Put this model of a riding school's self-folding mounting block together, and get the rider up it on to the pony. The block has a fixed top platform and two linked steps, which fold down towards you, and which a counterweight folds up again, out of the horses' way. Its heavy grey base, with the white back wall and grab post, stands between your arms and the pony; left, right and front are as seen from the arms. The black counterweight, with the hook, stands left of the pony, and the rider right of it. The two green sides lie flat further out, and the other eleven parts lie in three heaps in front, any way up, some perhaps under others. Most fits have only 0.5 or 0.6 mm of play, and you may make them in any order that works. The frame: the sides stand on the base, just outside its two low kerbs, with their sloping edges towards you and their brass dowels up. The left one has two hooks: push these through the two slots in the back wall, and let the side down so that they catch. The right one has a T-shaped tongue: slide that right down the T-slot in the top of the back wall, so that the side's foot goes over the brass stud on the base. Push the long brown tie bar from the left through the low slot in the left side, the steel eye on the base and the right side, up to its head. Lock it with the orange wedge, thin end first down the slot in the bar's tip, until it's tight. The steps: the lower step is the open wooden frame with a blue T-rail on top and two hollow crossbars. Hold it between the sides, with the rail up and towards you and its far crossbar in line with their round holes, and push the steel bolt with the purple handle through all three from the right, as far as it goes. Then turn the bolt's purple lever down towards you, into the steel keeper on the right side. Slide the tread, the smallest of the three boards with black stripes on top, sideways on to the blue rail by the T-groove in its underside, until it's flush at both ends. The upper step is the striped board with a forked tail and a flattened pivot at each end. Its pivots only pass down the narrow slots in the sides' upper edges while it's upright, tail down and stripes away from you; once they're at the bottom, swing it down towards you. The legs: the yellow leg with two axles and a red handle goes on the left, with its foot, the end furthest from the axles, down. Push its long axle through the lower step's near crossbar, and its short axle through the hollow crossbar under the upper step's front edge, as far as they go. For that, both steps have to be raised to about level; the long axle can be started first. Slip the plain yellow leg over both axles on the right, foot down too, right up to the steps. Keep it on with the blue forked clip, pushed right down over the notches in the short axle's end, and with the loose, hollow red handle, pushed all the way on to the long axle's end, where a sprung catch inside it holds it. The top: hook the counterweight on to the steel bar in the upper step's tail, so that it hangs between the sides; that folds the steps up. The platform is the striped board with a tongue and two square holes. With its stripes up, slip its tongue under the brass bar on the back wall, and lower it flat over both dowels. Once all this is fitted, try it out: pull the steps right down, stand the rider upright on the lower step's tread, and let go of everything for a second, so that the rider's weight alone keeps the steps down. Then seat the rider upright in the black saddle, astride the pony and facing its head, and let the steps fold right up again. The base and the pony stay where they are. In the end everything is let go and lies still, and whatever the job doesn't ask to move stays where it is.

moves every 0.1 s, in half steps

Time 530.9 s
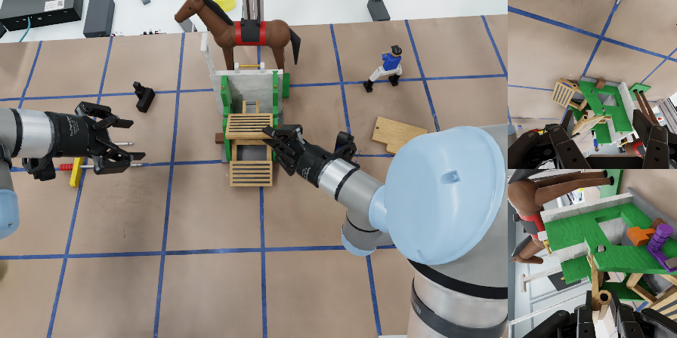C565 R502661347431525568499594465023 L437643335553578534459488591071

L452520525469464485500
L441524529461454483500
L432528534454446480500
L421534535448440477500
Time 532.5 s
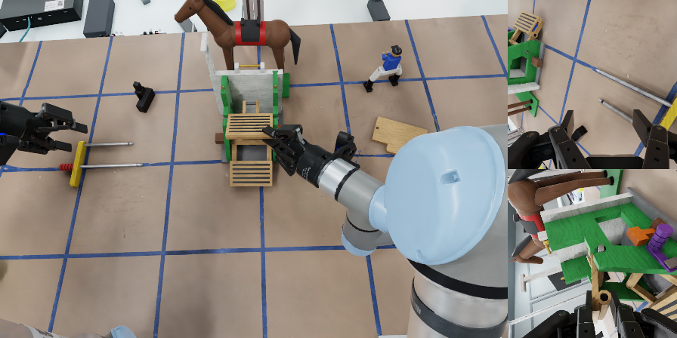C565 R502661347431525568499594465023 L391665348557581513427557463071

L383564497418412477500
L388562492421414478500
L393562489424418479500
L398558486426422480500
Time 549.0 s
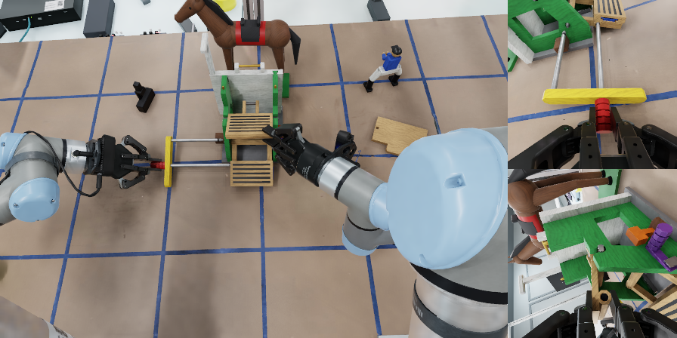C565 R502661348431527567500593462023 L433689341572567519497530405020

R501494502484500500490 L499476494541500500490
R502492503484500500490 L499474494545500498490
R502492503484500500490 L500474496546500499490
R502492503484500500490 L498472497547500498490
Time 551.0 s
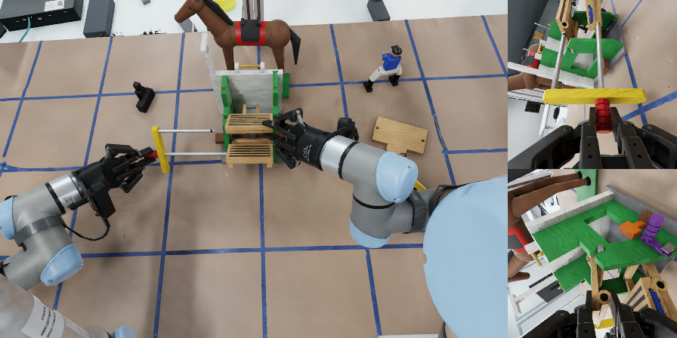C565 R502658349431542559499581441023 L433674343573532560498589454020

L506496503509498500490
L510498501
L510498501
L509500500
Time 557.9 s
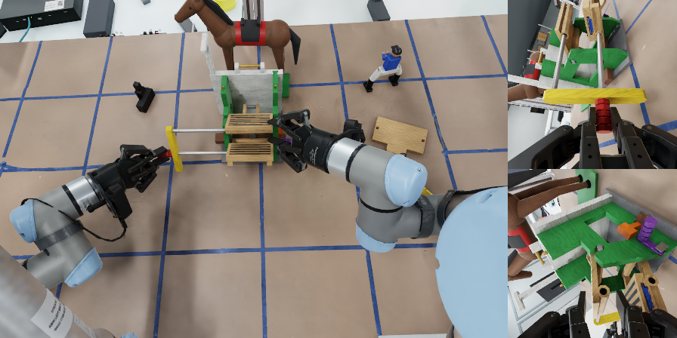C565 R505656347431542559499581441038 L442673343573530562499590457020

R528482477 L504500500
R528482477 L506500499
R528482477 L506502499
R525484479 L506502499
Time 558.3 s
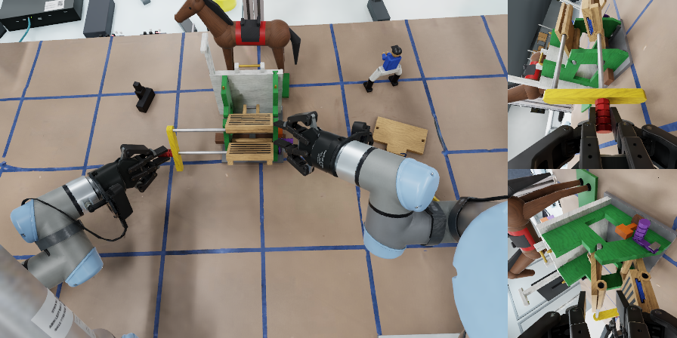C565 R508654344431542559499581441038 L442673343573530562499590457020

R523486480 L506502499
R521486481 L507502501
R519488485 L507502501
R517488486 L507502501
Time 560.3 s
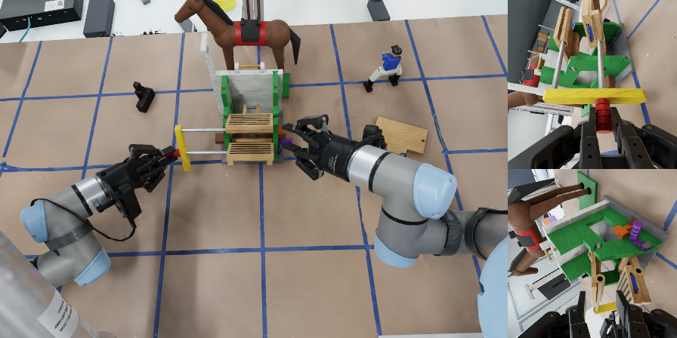C565 R512652341431542559499581441038 L447673343573530562499590457020

L507502501
L507502501
L509502500
L509502500
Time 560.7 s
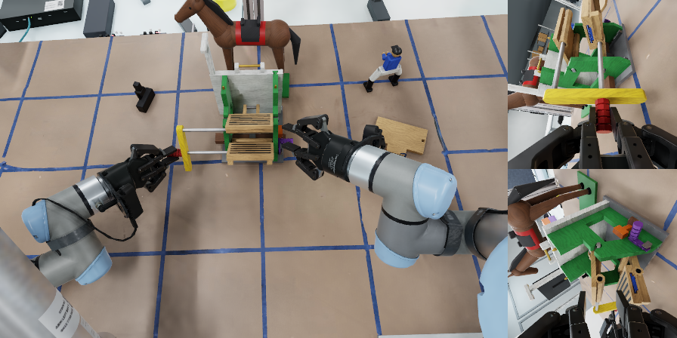C565 R512652341431542559499581441038 L448673343573530562499590457020

L509502500
L506502499
L504502500
hold
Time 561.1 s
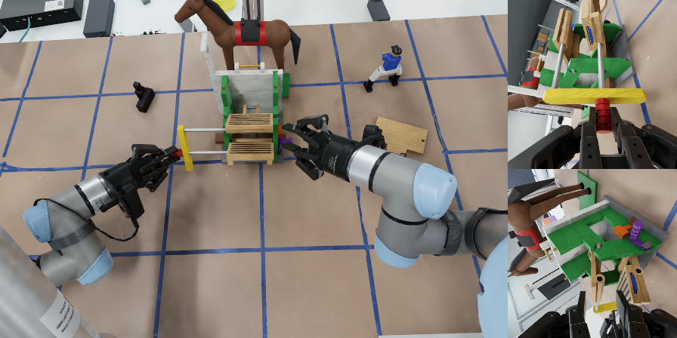C565 R512652341431542559499581441038 L448673343573530562499590457020

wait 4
L502504499
L502504499
L503504501
L503504501
L507502501
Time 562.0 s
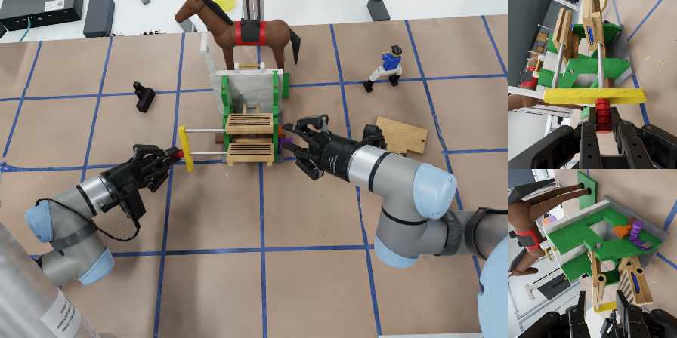C565 R512652341431542559499581441038 L449674343573530562499590457020

L512502500
L514502501
L516500500
L513500499
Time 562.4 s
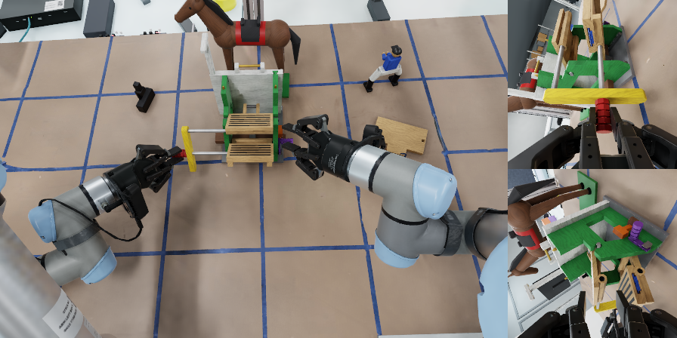C565 R512652341431542559499581441038 L451674343573530562499590457020

L513500499
L513500499
L512500500
L512500500
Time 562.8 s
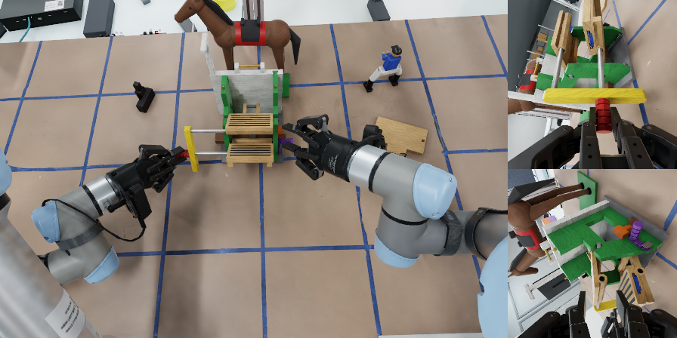C565 R512652341431542559499581441038 L452674343573530562499590457020

L511500499
L509500500
L509500500
L509498500
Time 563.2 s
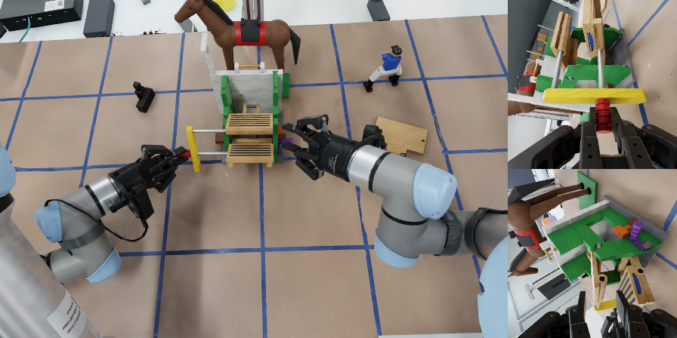C565 R512652341431542559499581441038 L453674343573530562499590457020

L509498500
L509498500
L509500500
L507500501
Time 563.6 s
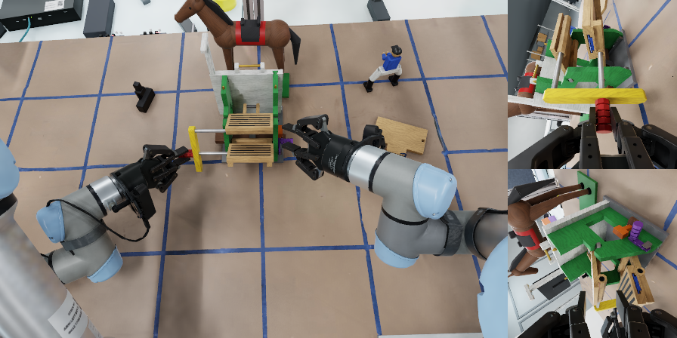C565 R512652341431542559499581441038 L455674343573530562499590457020

L507500501
L507500501
L507500501
L507500501
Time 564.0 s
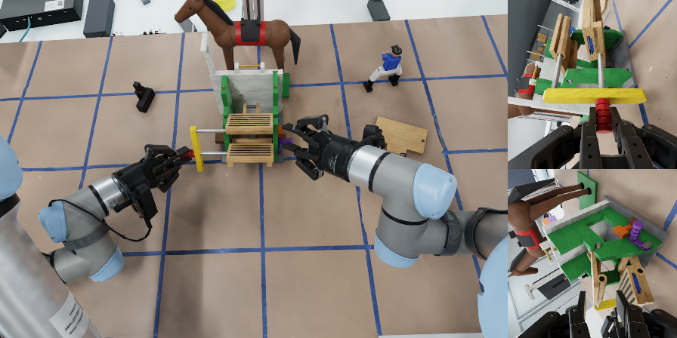C565 R512652341431542559499581441038 L455674343573530562499590457020

L506500499
L504500500
hold
hold
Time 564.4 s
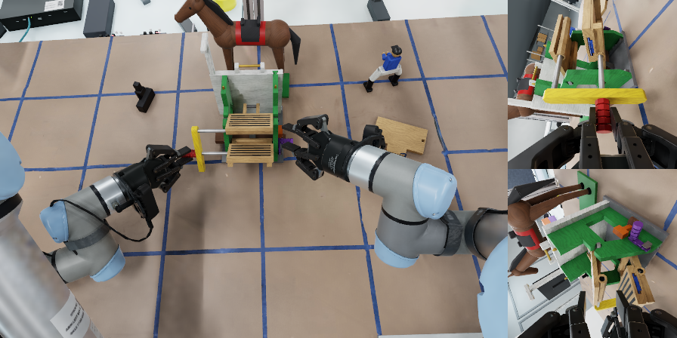C565 R512652341431542559499581441038 L456674343573530562499590457020

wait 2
L500498500
L503496501
L504496500
L507496501
L510496501
L513496499
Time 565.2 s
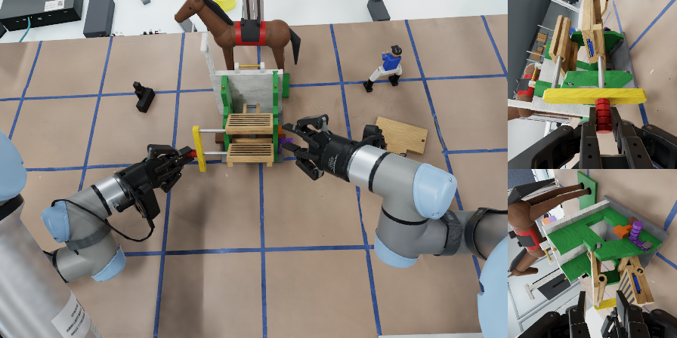C565 R512652341431542559499581441038 L457674343573530562499590457020

L516496500
L518498499
L513498499
L513500499
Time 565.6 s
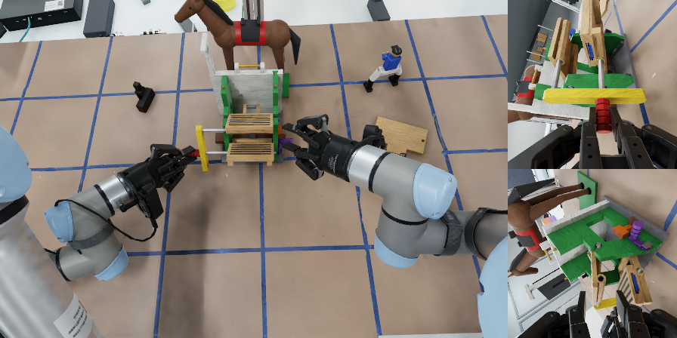C565 R512652341431542559499581441038 L459673343573530562499590457020

L513500499
L513500499
L513500499
L512500500
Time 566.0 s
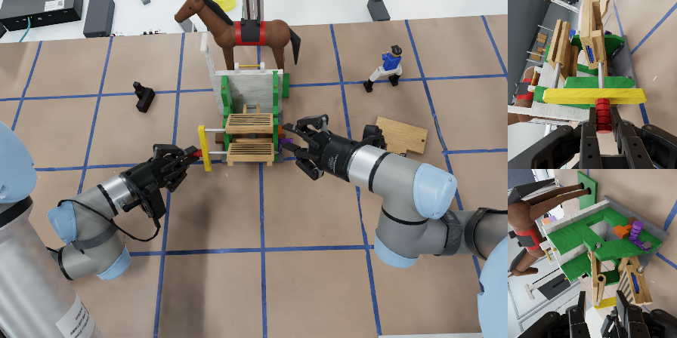C565 R512652341431542559499581441038 L460674343573530562499590457020

L511500499
L509500500
L509500500
L509500500
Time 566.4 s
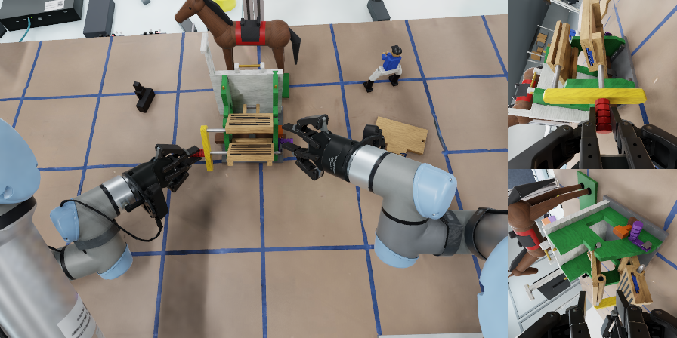C565 R512652341431542559499581441038 L462674343573530562499590457020

L509500500
L509500500
L509500500
L509500500
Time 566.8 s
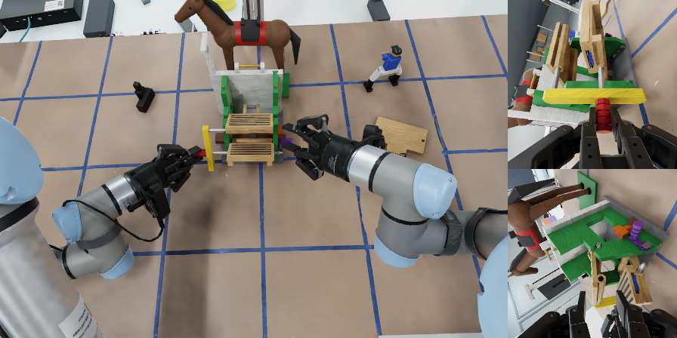C565 R512652341431542559499581441038 L463674343573530562499590457020

L509500500
L509500500
L507498501
L506498499
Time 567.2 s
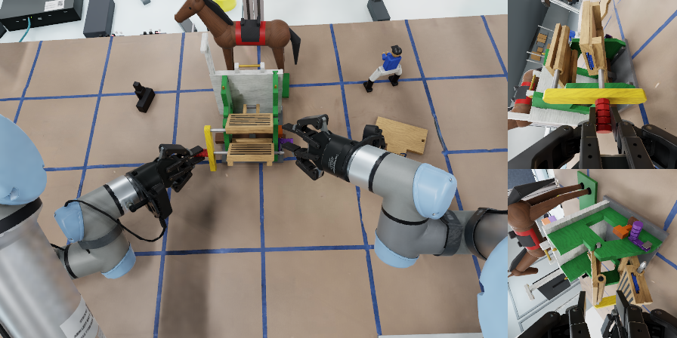C565 R512652341431542559499581441038 L464674343573530562499590457020

L504498500
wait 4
L503500501
L504500500
L509500500
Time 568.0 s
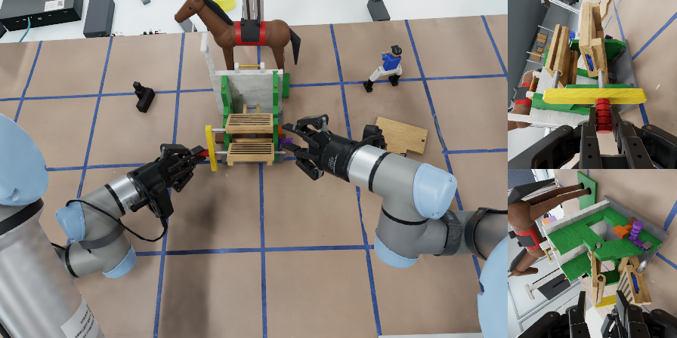C565 R512652341431542559499581441038 L464673343573530562499590457020

L513502499
L516502500
L518502499
L518502499
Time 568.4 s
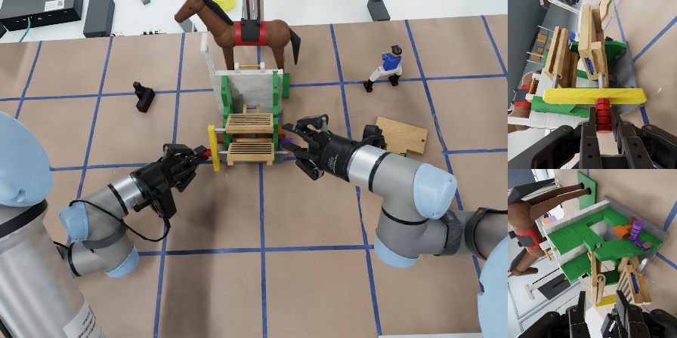C565 R512652341431542559499581441038 L466673343573530562499590457020

L518502499
L515502498
L513502499
L513502499
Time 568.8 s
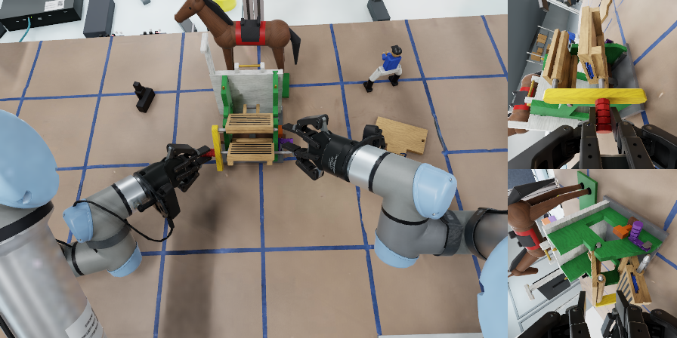C565 R512652341431542559499581441038 L468673342573530562499590457020

L513502499
L509502500
L509502500
L509502500
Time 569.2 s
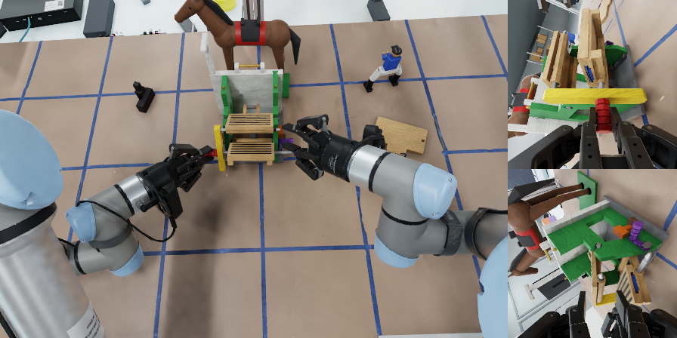C565 R512652341431542559499581441038 L469673342573530562499590457020

L509502500
L509502500
L506502499
L506502499
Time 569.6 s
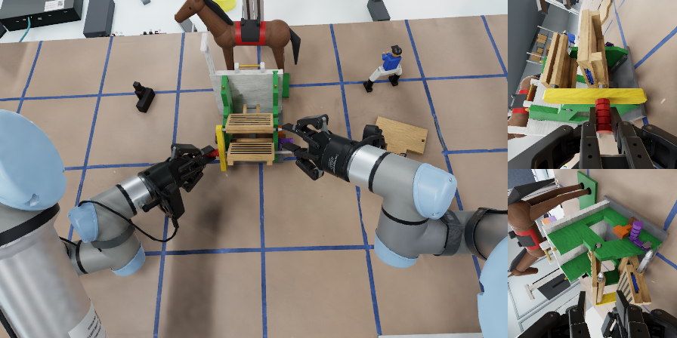C565 R512652341431542559499581441038 L470673342573530562499590457020

L506502499
L506502499
L506502499
L504502500
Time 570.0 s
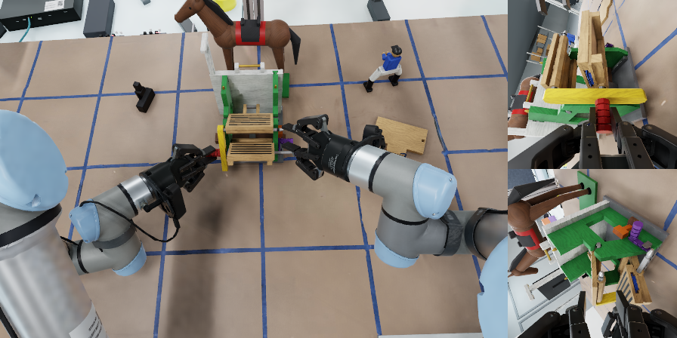C565 R512652341431542559499581441038 L471673342573530562499590457020

L504500500
L504500500
L506502499
L506502499
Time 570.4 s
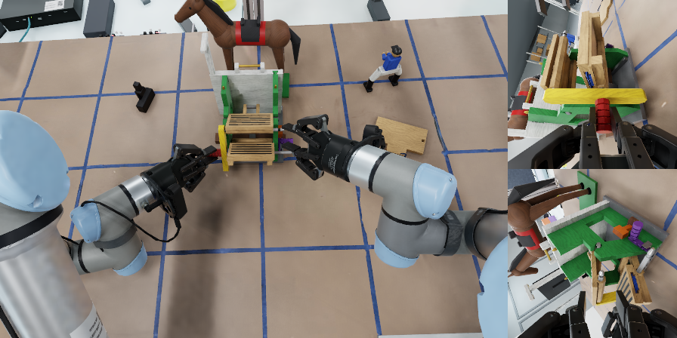C565 R512652341431542559499581441038 L472673342573530562499590457020

L506502499
L506502499
L504502500
hold
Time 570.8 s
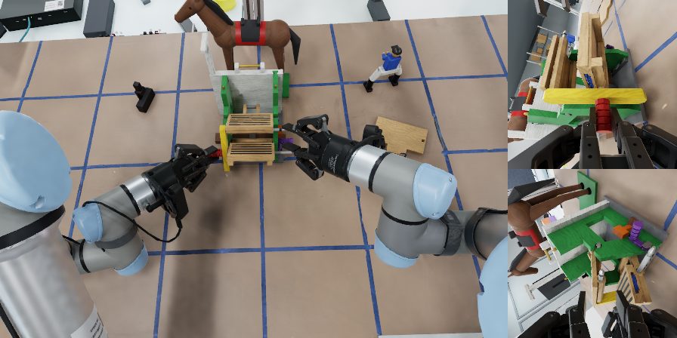C565 R512652341431542559499581441038 L472673342573530562499590457020

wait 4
R507504501498504501500
R524516505495512498500
R549534509486526496500
R583556513477542492500
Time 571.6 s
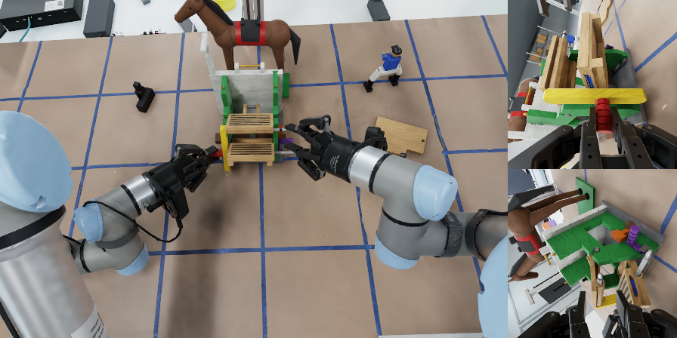C565 R515654341434544561497580440038 L473674342573530562499590457020

R619576511469558490500
R653592506464574486500
R684602492461588483500
R711606475460598481500
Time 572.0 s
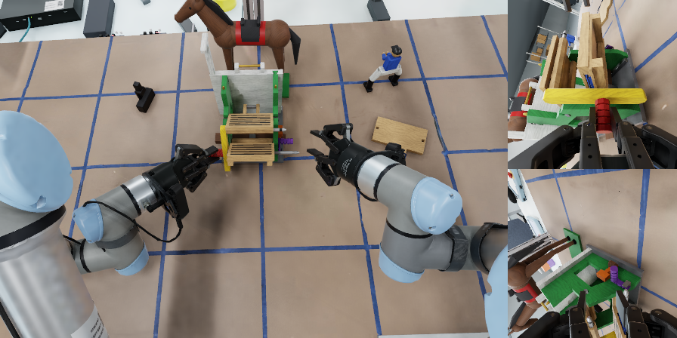C565 R531664342455556570483571432038 L473674342573530562499590457020

R731602454460606479500
R742592432463608479500
R687566440474584483500
R683554426479582482500
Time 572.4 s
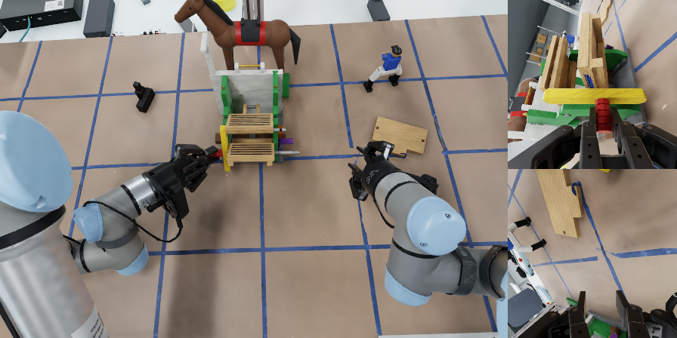C565 R558675336491569571460563434038 L473674342573530562499590457020

R677542414480578481500
R675534403484578479500
R666526399486576480500
R642516406489564481500
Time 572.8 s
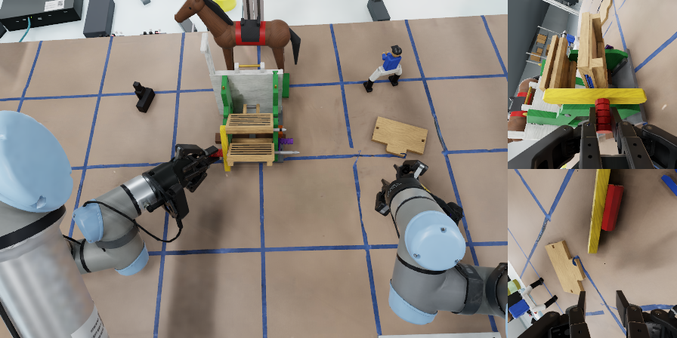C565 R578680326519574565445562444038 L473674342573530562499590457020

R607508426494550485500
R570504449497532490500
R541500470497518495500
R521500484498510497500
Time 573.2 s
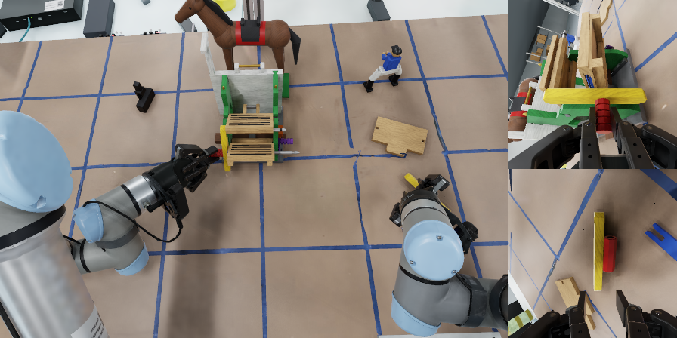C565 R588681319532574559440564452038 L473674342573530562499590457020

R509498492
R505500497
hold
hold
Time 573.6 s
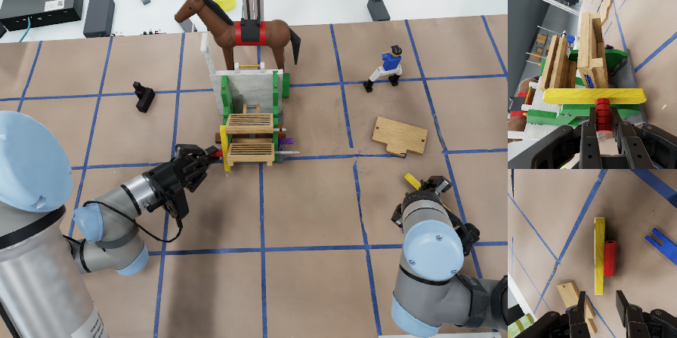C565 R589681318534574558439564453038 L473674342573530562499590457020

hold
hold
R501506506501500502481
R505514513499500503481
R507522517500500504481
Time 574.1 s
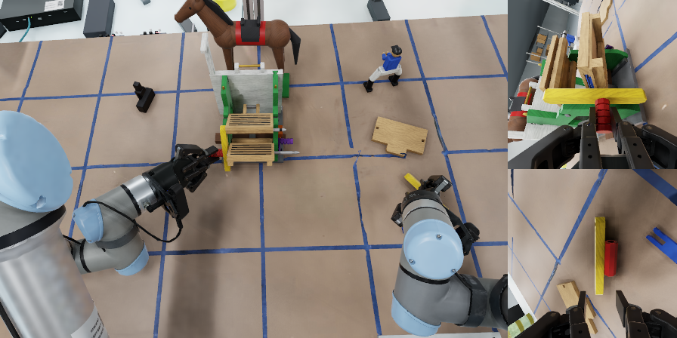C565 R589681319533574558439564453030 L473674342573530562499590457020

R511526519
R510524517498500504500
R509522516
R509520516
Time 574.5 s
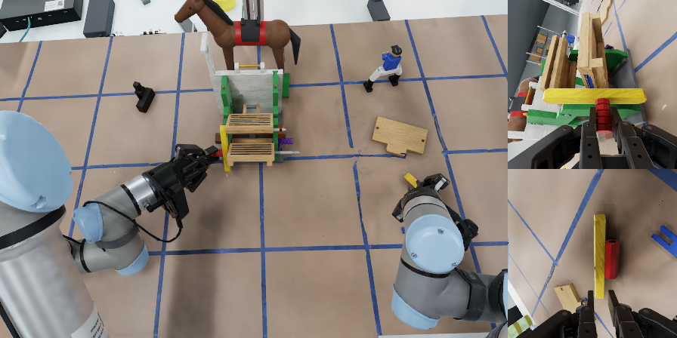C565 R591684321532575557438563453019 L473674342573530562499590457020

R508520514
R508520514
R507518512
R507516512
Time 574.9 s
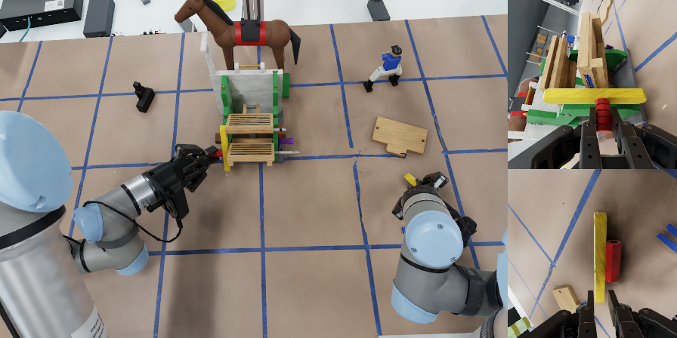C565 R591686323532576557438562452019 L473674342573530562499590457020

R506514510
R506514510
R505512509
R505512509
